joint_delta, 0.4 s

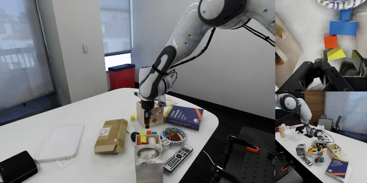R joints -14 50 4 -102 -8 152 -37, 626 -106 89, 0 1 -100, -51 86 1, 48. Camera 158 544 616, 59 -72 -37, -78 -63 -3

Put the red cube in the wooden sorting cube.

R494518502514486507468501
